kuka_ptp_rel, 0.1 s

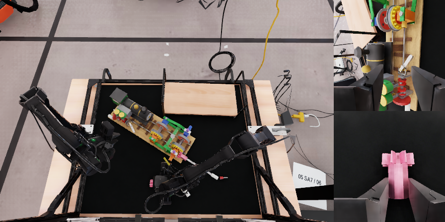R joints 28 135 92 -11 18 23, -217 64 17, 1 65 -76, 100 -1 1, 20. L joints -44 69 58 -72 -46 -3, -50 231 215, 45 -57 -69, -60 37 -71, 29. Camera -297 6 1043, 41 1 -91, 1 -100 -1

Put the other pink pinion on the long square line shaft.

R: GRIP(32.4)
L: GRIP(27.5)
